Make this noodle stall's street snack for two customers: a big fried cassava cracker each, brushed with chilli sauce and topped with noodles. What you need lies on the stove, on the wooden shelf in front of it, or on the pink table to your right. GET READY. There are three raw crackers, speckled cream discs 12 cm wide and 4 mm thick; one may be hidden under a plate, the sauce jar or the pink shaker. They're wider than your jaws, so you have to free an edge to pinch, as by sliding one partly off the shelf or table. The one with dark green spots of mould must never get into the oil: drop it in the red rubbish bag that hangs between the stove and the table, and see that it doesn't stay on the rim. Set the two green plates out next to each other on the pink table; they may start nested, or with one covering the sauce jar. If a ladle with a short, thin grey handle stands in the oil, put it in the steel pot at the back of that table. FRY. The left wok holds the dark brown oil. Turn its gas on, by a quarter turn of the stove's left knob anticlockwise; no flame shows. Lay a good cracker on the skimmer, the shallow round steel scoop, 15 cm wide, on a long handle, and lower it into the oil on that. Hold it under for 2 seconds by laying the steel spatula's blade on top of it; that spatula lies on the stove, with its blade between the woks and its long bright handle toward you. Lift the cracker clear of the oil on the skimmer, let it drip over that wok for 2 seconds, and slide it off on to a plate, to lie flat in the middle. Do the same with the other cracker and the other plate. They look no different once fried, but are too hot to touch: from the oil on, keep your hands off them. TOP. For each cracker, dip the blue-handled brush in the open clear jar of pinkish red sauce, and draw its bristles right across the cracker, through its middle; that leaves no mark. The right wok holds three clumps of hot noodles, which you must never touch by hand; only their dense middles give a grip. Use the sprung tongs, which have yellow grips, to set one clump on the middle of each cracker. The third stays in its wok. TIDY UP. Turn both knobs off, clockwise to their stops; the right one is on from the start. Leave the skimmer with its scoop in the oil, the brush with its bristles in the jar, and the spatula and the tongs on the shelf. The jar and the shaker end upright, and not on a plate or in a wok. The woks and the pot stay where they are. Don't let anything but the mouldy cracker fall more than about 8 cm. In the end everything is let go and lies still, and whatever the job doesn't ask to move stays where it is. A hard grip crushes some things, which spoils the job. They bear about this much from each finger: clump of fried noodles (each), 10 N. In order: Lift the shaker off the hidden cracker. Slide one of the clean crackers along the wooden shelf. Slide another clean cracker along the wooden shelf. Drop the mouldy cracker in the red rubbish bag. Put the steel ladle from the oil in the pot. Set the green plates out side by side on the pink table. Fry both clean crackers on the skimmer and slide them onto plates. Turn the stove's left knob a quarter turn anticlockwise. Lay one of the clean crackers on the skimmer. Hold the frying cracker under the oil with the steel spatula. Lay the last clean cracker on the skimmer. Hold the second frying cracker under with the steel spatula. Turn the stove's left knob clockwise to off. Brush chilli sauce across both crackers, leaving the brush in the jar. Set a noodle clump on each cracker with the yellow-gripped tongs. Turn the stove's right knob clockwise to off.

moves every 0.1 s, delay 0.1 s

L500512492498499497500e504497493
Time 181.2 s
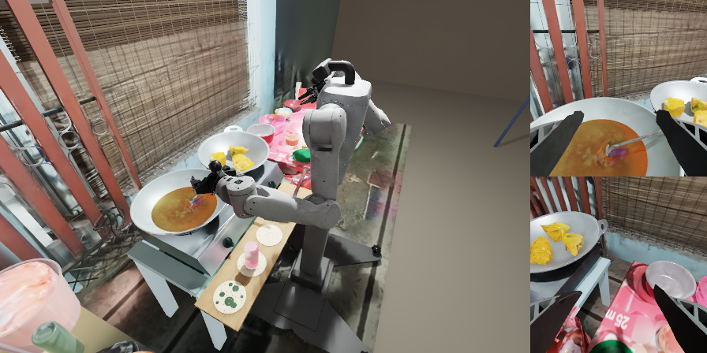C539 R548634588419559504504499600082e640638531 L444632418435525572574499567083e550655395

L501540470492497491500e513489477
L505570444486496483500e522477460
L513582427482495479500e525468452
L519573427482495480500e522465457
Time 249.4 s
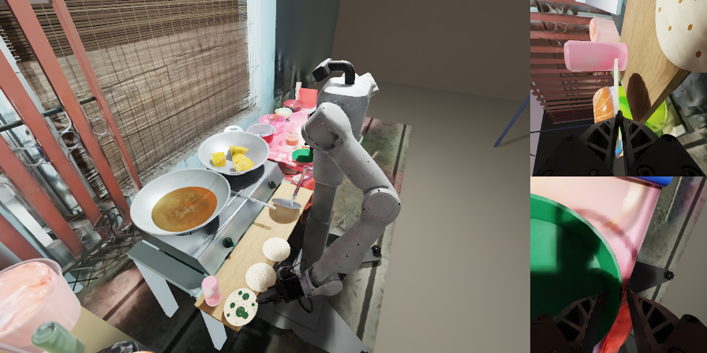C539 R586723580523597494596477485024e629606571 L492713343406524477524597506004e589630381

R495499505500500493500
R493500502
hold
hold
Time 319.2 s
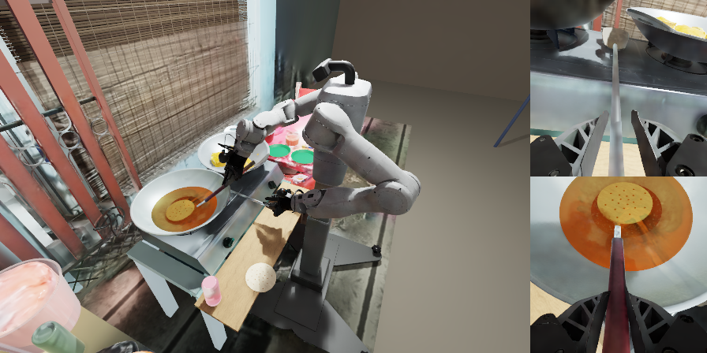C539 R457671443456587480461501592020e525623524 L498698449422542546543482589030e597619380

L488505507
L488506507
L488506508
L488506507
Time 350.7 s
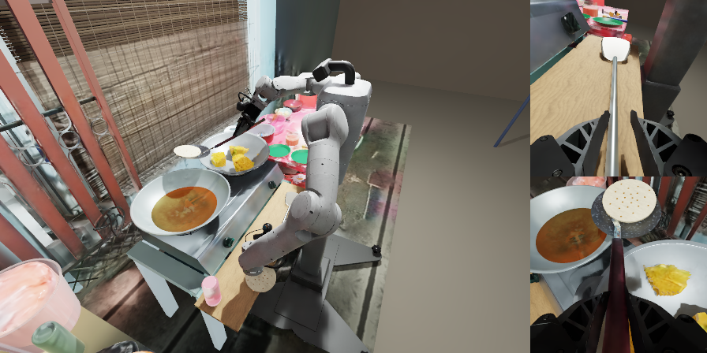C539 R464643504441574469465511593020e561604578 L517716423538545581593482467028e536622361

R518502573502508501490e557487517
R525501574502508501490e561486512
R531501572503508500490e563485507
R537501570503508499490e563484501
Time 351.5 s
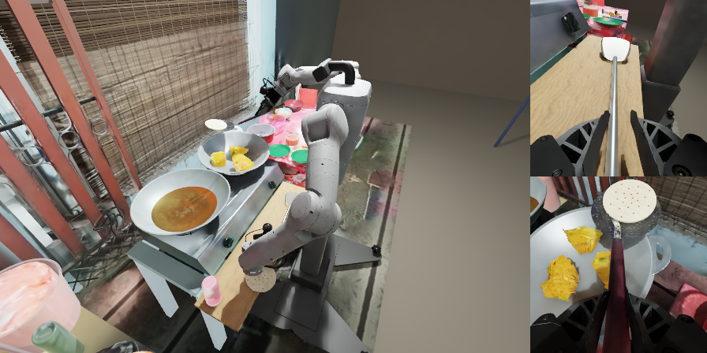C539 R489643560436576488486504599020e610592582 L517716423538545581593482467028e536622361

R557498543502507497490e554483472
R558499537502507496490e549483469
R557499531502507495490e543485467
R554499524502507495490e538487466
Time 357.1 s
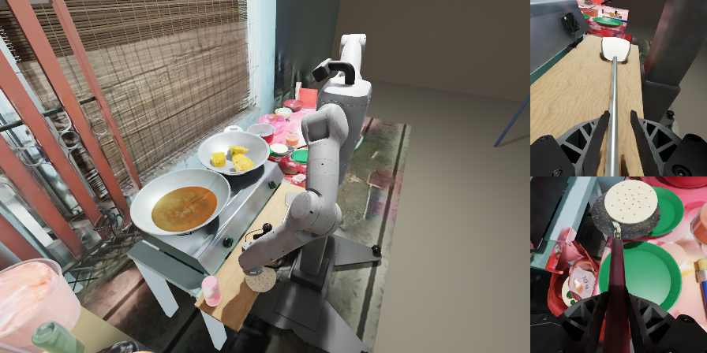C539 R573694575446584501526515595020e604559577 L517716423538545581593482467028e536622361

R499502516494500499490
R497501515494500500490e494503503
R498502516494500500490e494504504
R499503515493499499490
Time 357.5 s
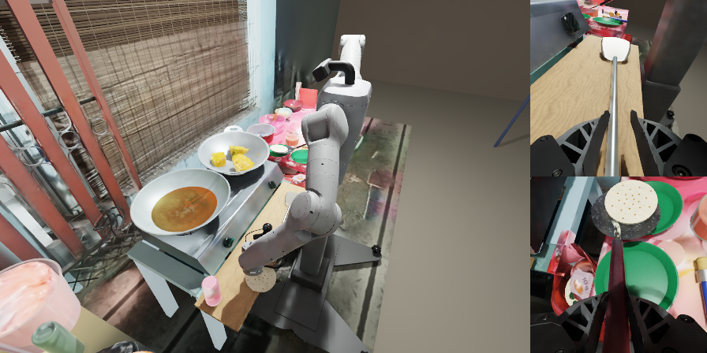C539 R572695581446584493526524593020e604560578 L517716423538545581593482467028e536622361

R499502515494500499490
R498499516493500499490
R498497515491500499490
R497496515493500500490
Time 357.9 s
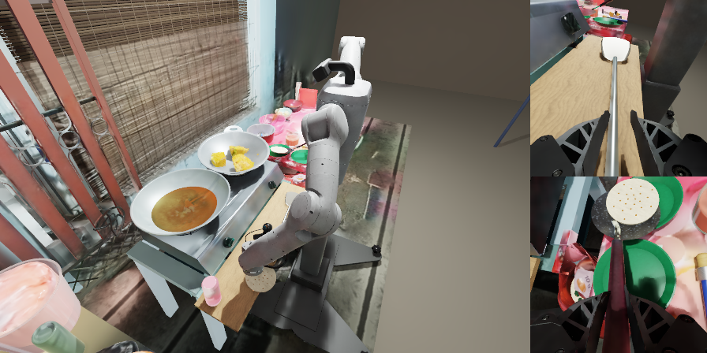C539 R572695586448584483527535590020e604562579 L517716423538545581593482467028e536622361

R497495514492500500490
R498495514490500500490
R498496515492500500490
R498496514492500499490
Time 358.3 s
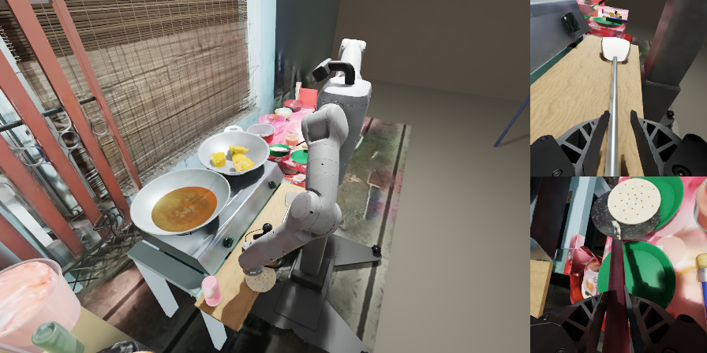C539 R571693590449581471527547584020e605566580 L517716423538545581593482467028e536622361

R498494514491500499490
R498495513493500500490
R499496512494500499490
R499495512492500499490
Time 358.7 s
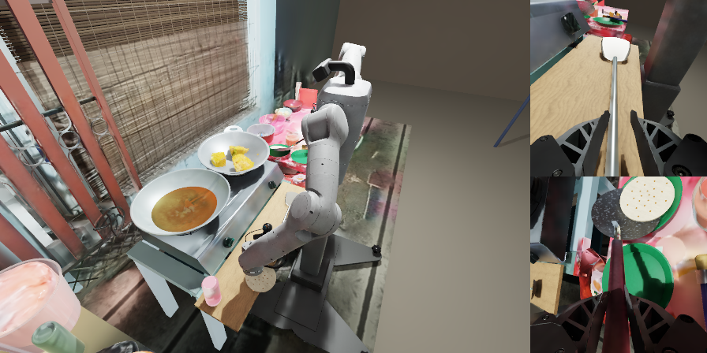C539 R571691595450578461527556578020e607571581 L517716423538545581593482467028e536622361

R498494514492500499490
R499495515492500499490
R499497510496500500490
R499500506
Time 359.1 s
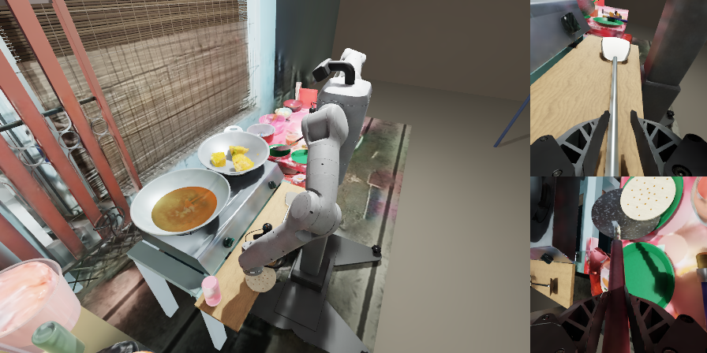C539 R570689599452573452528565571020e609578582 L517716423538545581593482467028e536622361

hold
hold
R500499494
R501499488
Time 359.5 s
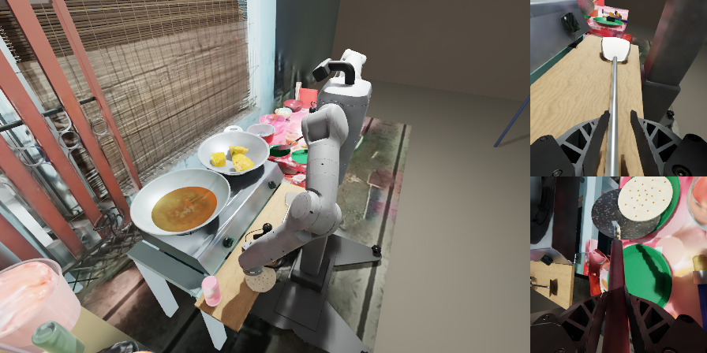C539 R570689600451573453528565571020e609578582 L517716423538545581593482467028e536622361

R502498484
R502498484
R502499490
R502499491
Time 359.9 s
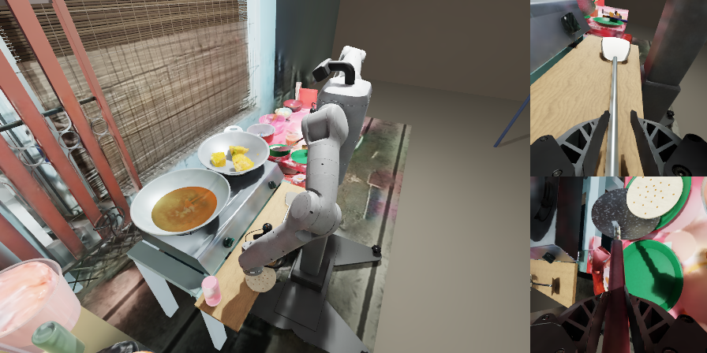C539 R571688594451573453528565571020e608574582 L517716423538545581593482467028e536622361

R501498489
R501496485
R502496485
R502496485
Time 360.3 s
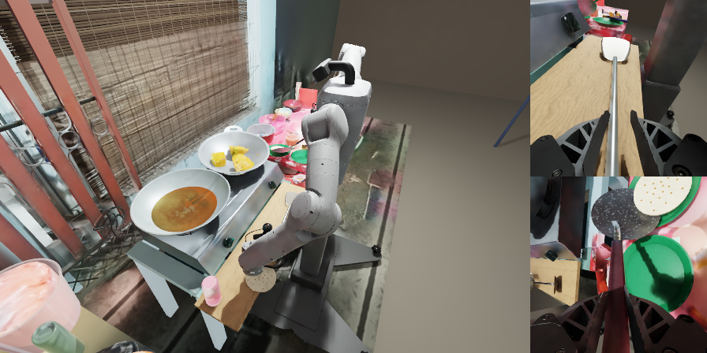C539 R571687590451573453528565571020e607571581 L517716423538545581593482467028e536622361

R502496485
R501498491
R501498491
R501496489
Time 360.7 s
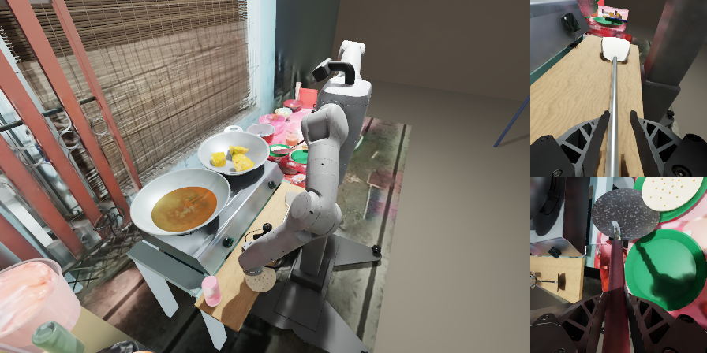C539 R572686585451573453528565571020e605567580 L517716423538545581593482467028e536622361

R502495485
R502496486
R502497491
R501497492
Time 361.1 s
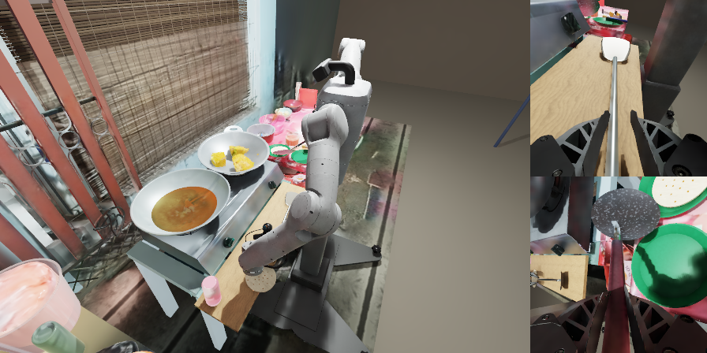C539 R572685580451573452528565571020e604564579 L517716423538545581593482467028e536622361

R501497491
R501497491
R501495491
R501492489
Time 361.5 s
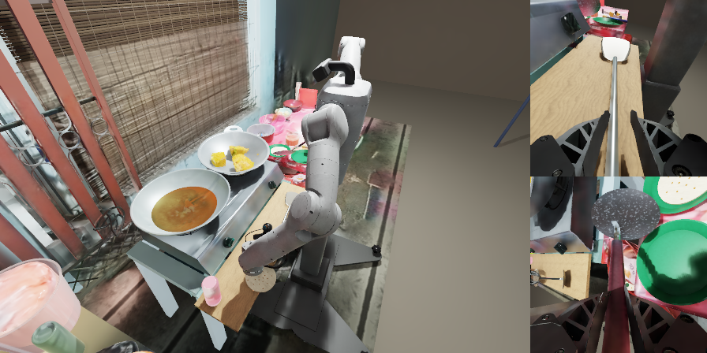C539 R572684576451573452528565571020e603562579 L517716423538545581593482467028e536622361

R501494492
R501492497
R501488500
R500485500
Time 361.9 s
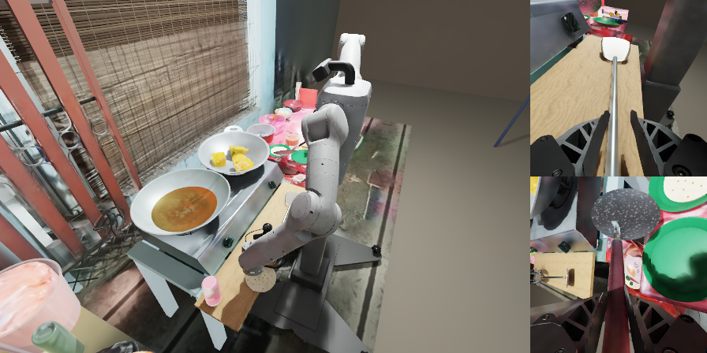C539 R573681574451573452528565571020e602558577 L517716423538545581593482467028e536622361

R500485499
R500487499
R501493500
R501497500
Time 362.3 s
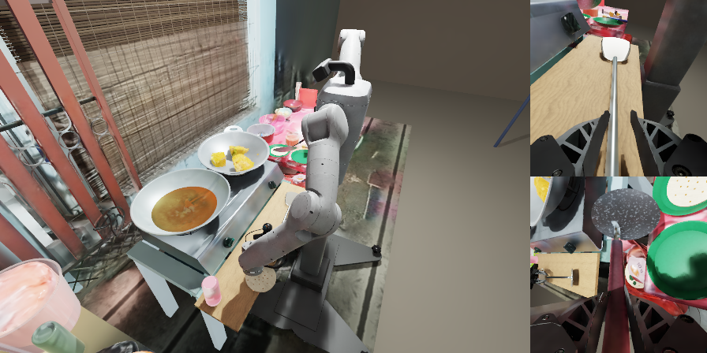C539 R573676574451573452528565571020e601554575 L517716423538545581593482467028e536622361

hold
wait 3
L499502495499497505500
L498503491498494510500
L502503486497493511500
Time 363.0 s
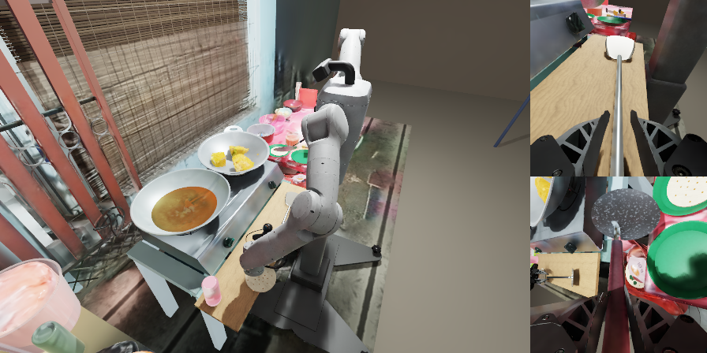C539 R573675574451573453528565571020e601554575 L515716422532547582595488470028e537620360

L503504484497493512500
L505503487497495508500
L505502487497494507500
L502502486497493511500e528491495
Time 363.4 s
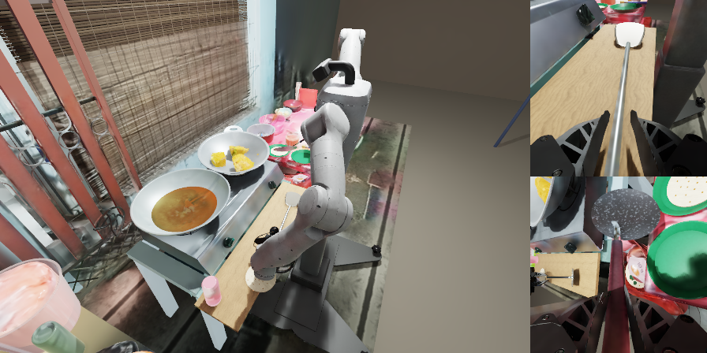C539 R573675574451573453528565571020e601554575 L514718417516554582598502480028e541613357

L505502488498495508500e529496497
L504501489498493508500
L500501487497492512500
L504501488497493509500
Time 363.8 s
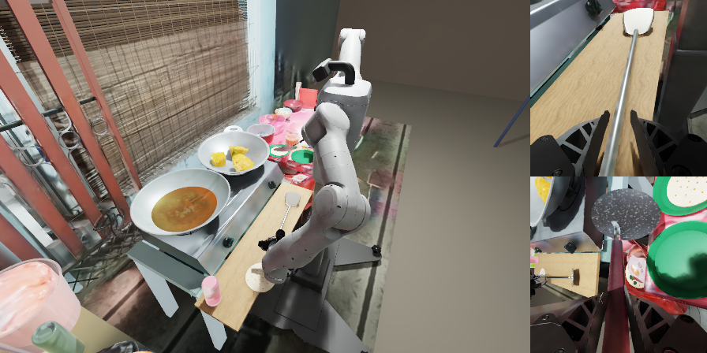C539 R573675574451573453528565571020e601554575 L514718412500559581598517488028e551610356

L505500488498493509500
L501500486497492511500
L503501488497493509500
L502501488497493509500
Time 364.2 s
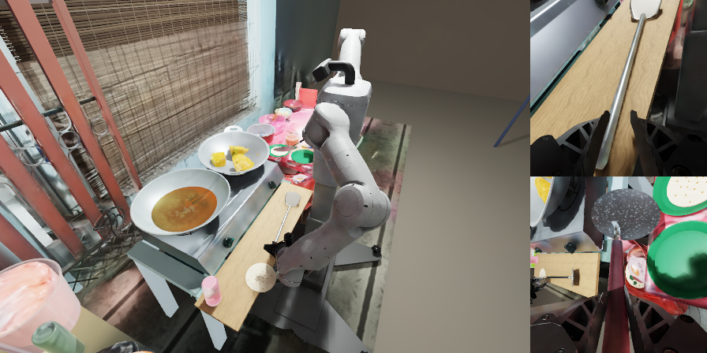C539 R573675574451573453528565571020e601554575 L515719407483561577595531496028e564610357

L501500486496492511500
L503500488497493509500
L503500488497492509500
L501500486496491511500
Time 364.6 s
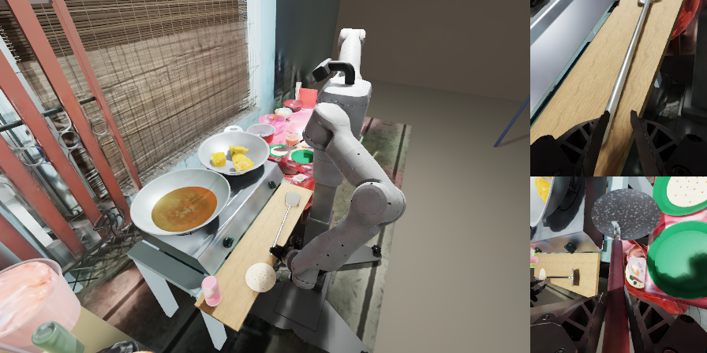C539 R573675574451573453528565571020e601554575 L515719402468562572590544503028e576610361

L503500488497492509500
L502500488496492509500
L502500485495492511500
L503501487496492509500
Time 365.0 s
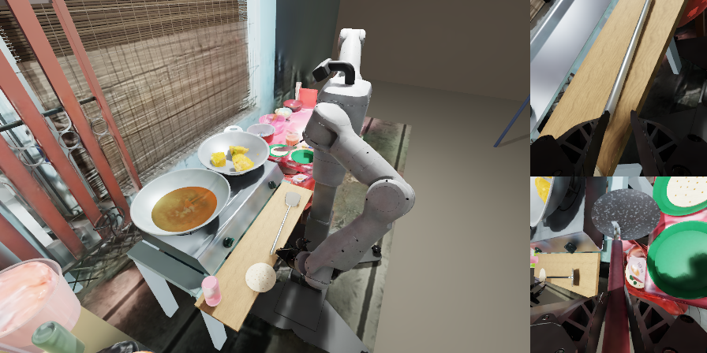C539 R573675574451573453528565571020e601554575 L516719397452560564582557508028e587612368

L503501487496492508500
L502500485494491510500e517502516
L502501488495492508500
L505501489495492508500
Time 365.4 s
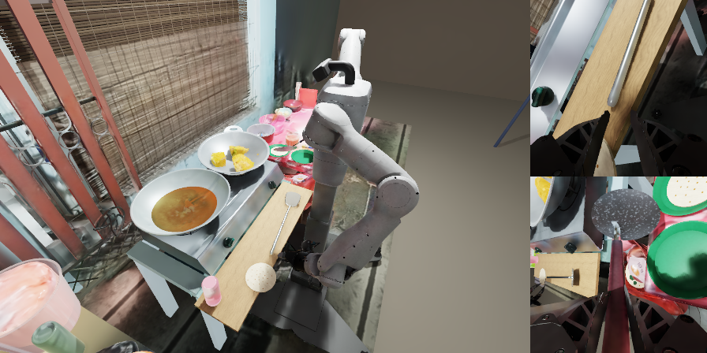C539 R573675574451573453528565571020e601554575 L516719392437556554572568512028e595614375

L505500486493490510500
L505501489495492507500
L504500490495492507500
L502499487493491509500
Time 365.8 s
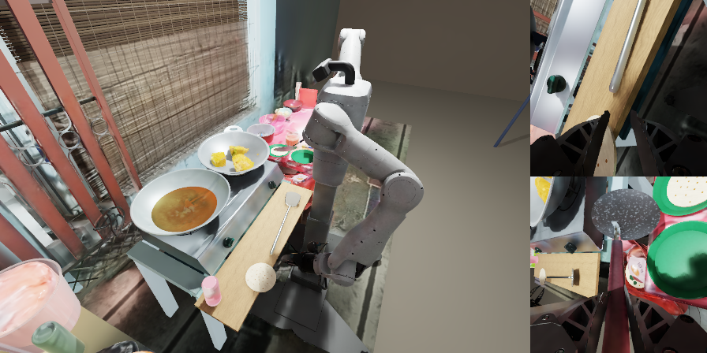C539 R573675574451573453528565571020e601554575 L518718388425552542562577514028e600615381

L504500490495492507500
L503500491495493506500
L502500490494492507500
L503500490494492507500
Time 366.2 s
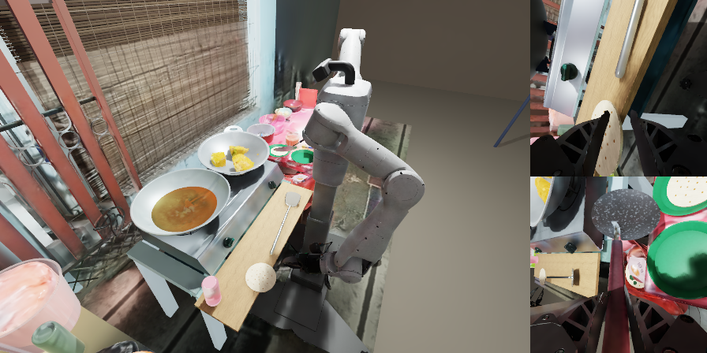C539 R573675574451573453528565571020e601554575 L519718384416546529551585513028e603617387

L503500492494493507500
L503500492495493506500
L503500493496494505500
L503500494496495505500
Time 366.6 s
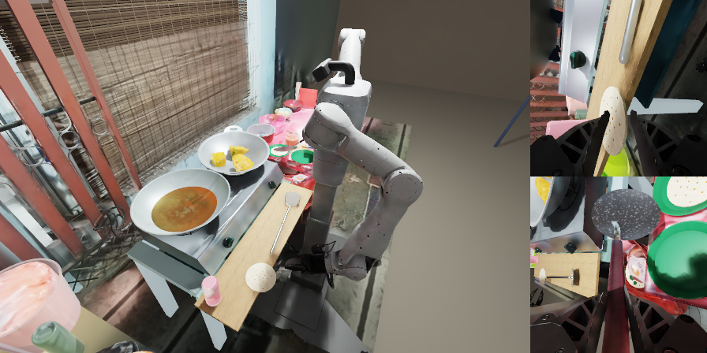C539 R573675574451573453528565571020e601554575 L520717380410540517542590510028e605620392

L502500496497496503500e503506511
L502501496497496502500e503506511
L501499495497496503500
L501499495497496504500
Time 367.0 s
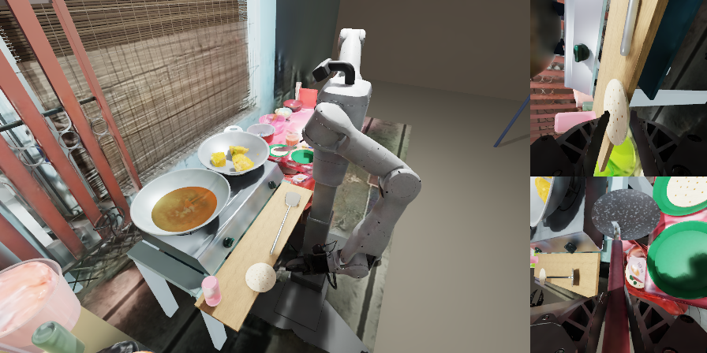C539 R573675574451573453528565571020e601554575 L521717378407536510537593508028e606622396

L502500495497496504500
L502501495497496504500
L502501495497496503500
L501500496498497502500
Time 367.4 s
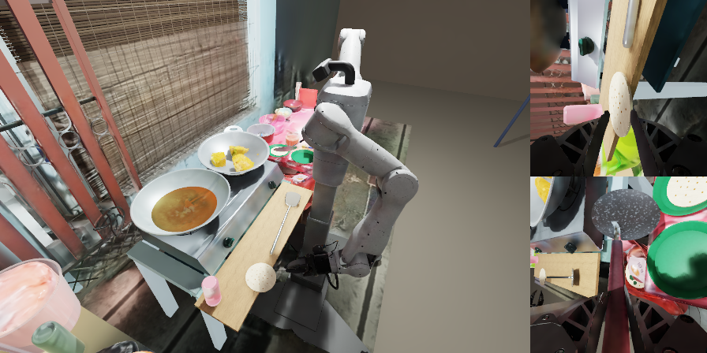C539 R573675574451573453528565571020e601554575 L521717376405531503531595506028e606624399

L501500496498497503500
L502500495497497503500
L502501495497497503500
L502500494497496503500
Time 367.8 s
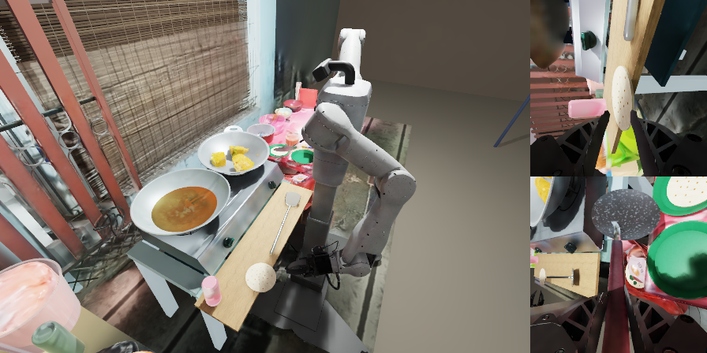C539 R573675574451573453528565571020e601554575 L522716375404527499527596504028e605626401

L502500495497496503500
L501500498499498502500
hold
hold
